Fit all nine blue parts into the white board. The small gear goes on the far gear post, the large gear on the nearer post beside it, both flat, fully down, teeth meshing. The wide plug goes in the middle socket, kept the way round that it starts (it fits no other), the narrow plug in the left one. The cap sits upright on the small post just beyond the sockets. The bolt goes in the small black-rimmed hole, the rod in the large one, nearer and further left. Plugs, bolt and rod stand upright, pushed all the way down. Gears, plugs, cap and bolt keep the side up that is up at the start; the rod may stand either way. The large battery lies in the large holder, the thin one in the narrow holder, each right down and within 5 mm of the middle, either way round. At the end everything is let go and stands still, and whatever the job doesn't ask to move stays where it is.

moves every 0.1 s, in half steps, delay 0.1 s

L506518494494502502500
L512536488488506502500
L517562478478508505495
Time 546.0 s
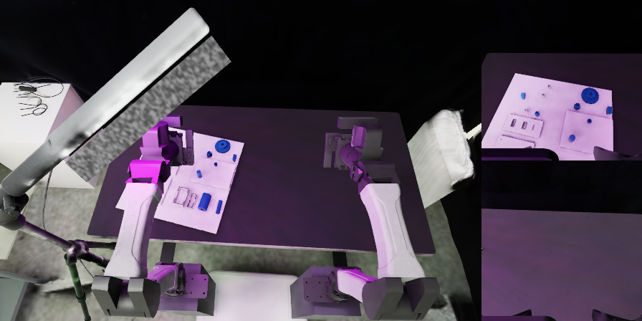C561 R572696358502566575600500498073 L450692363506562578600499493074

L523590467470512507495
L523596465468512507500
L519606463464512509500
L521608461464514509500
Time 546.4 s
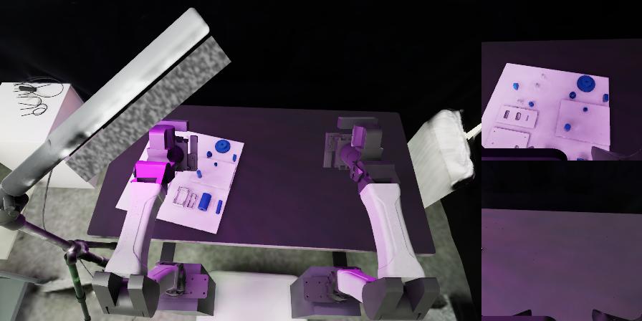C561 R572696358502566575600500498073 L453699360509569572599499489069

L521604461464514509500
L521608457462514509494
L521608457462514509494
L519602457466514509500
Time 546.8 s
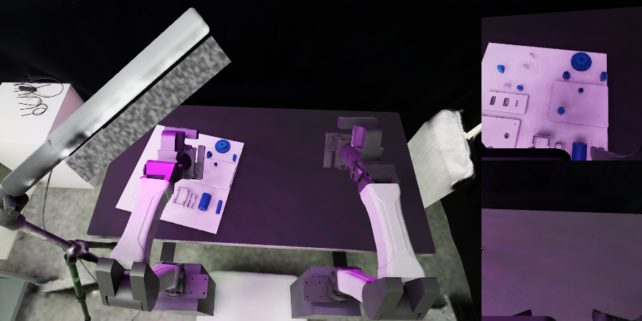C561 R572696358502566575600500498073 L457711356511579561599500483062

L519604453464514509500
L519598453466516509500
L519592457468514509500
L513572466476512507500
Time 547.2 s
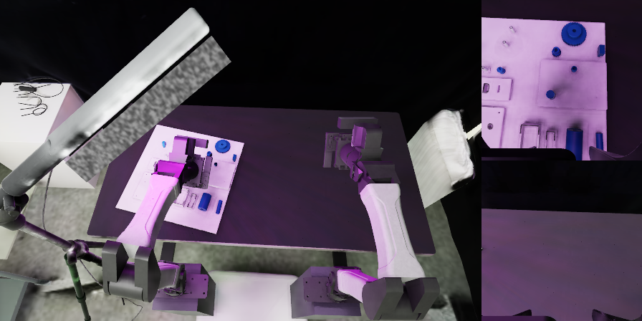C561 R572696358502566575600500498073 L460723351511587548597500477063

L509562468480508507495
L509558470482508506495
L509560468482508506500
L505558470482506504500
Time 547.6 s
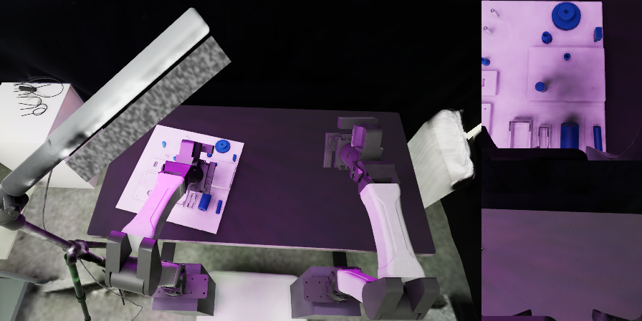C561 R572696358502566575600500498073 L462729349512590543597500474056

L503552472484504504500
L503544474486504504500
L503544472488504504500
L505544472490502504500
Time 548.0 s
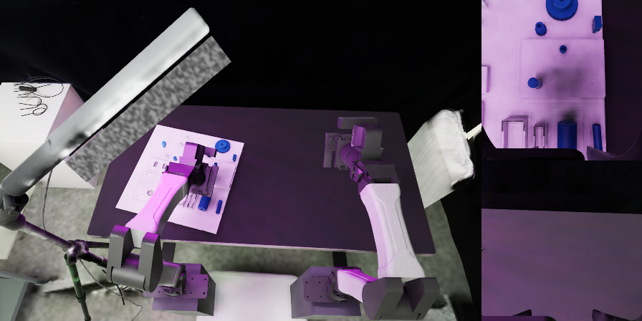C561 R572696358502566575600500498073 L463733348512591540596500473057

L505544470490502504500
L503540470490502504500
L499534474490500502500
L497528478490500502500
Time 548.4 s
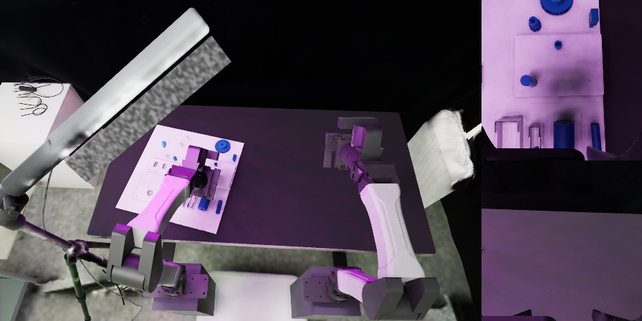C561 R572696358502566575600500498073 L464736346512591539596500471057

L497526478492500502500
L497526478492500502500
L497526478492500502500
L500518482492500502500
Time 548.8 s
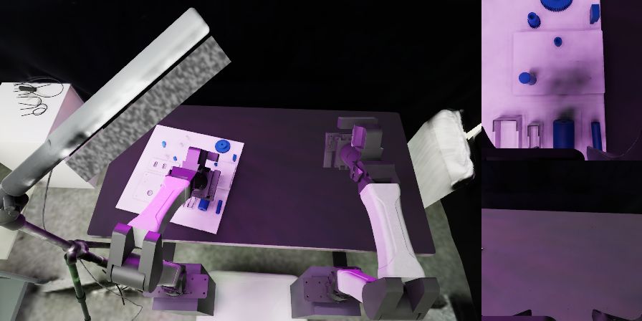C561 R572696358502566575600500498073 L464737345511592538596500471057

L502510492
L500508494
L498506496
L498506496
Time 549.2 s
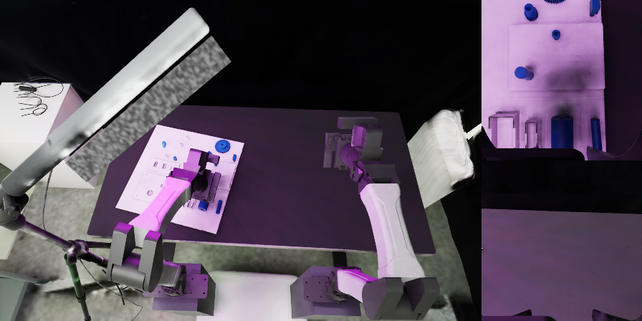C561 R572696358502566575600500498073 L464738344511592537596500471057

L498504498
hold
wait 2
L498516500
L498528502498498500500
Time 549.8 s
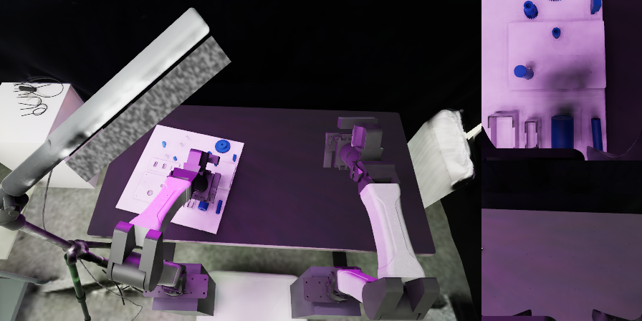C561 R572696358502566575600500498073 L464739344511593536596500471057

L498530504
L498524506
L498518508
L498516508
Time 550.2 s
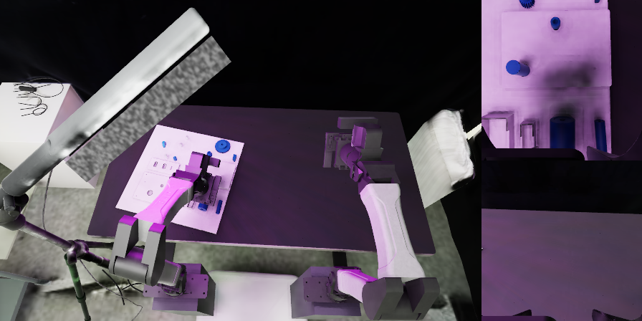C561 R572696358502566575600500498073 L464744343510593534596500471057

L498516506
L498516508
L498516508
L498512508
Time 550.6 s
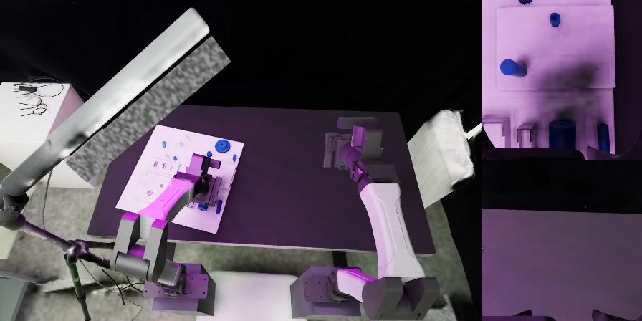C561 R572696358502566575600500498073 L464747344510593534596500471057

L498506506
L498500508
L498498508
L498498508
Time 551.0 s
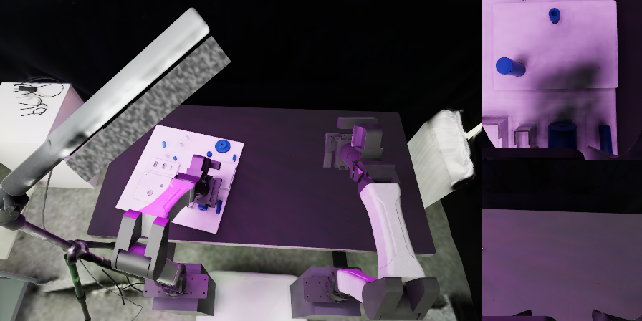C561 R572696358502566575600500498073 L464749343510594534596500471057

L498496508
L498498506
L500498504
hold
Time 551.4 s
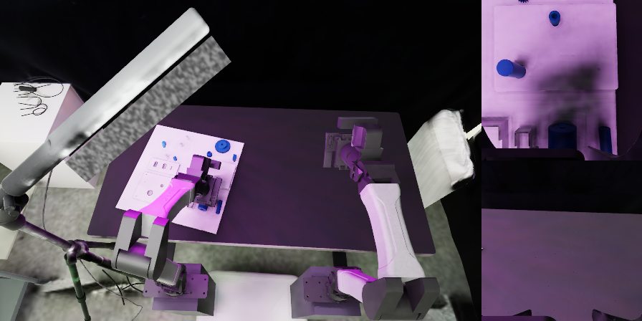C561 R572696358502566575600500498073 L464748344511593535596500471057

hold
hold
L500498502500500500460
L500498502500500500460
L500498502500500500471
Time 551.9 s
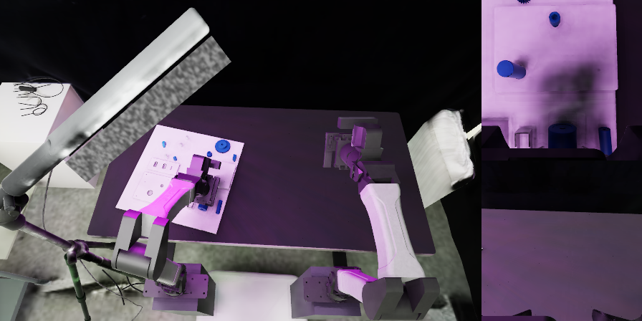C561 R572696358502566575600500498073 L464748344511593535596500471037

L500498502500500500485
L500498502500500500485
L500498502500500500485
L502468510504500498490
L504436518510500498490
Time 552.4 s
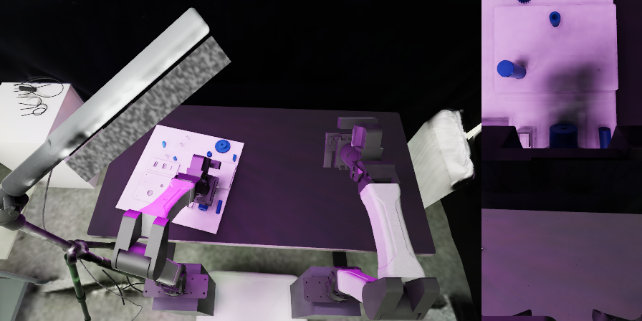C561 R572696358502566575600500498073 L464748344510593534596500471031

L483412526508500498490
L463396537510500498490
L439424540506500500490
L431458536500504502490
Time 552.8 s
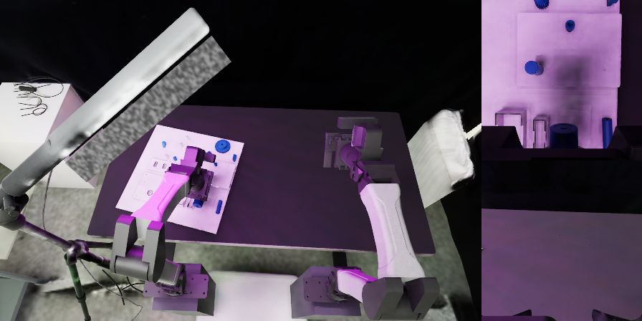C561 R572696358502566575600500498073 L459739345508595532597500475031

L431484526494508502490
L441498524492510502490
L453500521494510502490
L463496521498510500490
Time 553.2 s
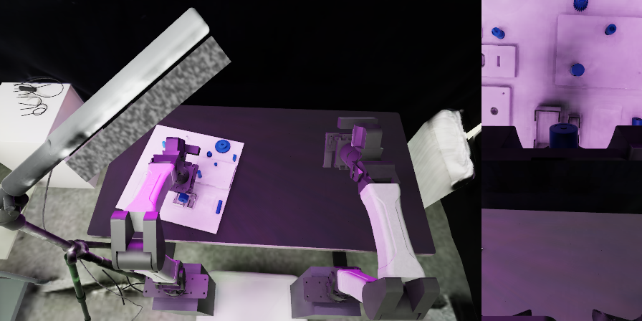C561 R572696358502566575600500498073 L447737348505596527597501478031

L469492519500510500490
L480490517502510500490
L492498512502508498490
L500502506502508498490
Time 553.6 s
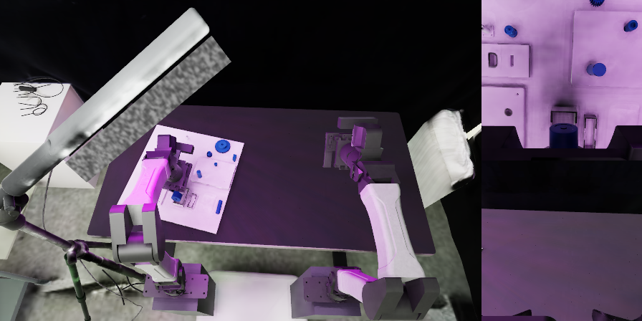C561 R572696358502566575600500498073 L442738350505597525597501476031

L500508504502506498490
L500512502
L500518496498504498490
L502524488494504498490
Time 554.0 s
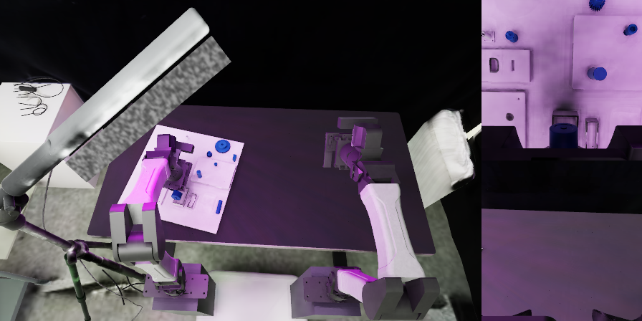C561 R572696358502566575600500498073 L442739351505596526597501475031

L502522488496504498490
L502514490
L502508492
L502506494
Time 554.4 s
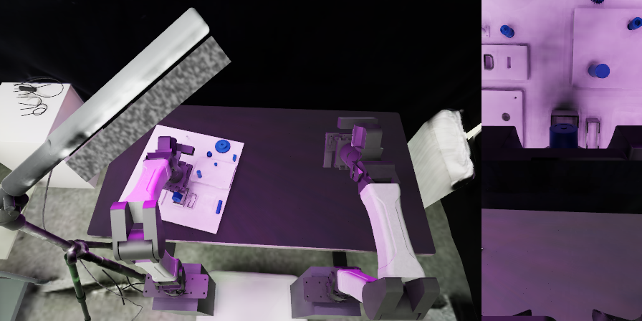C561 R572696358502566575600500498073 L442741350505597525597501475031

L502506494
L502506494
L500504494
hold
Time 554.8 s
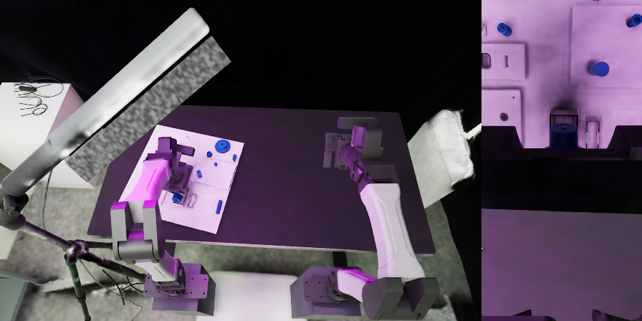C561 R572696358502566575600500498073 L442741350506597524597501474031

hold
hold
hold
L500502502504500498490
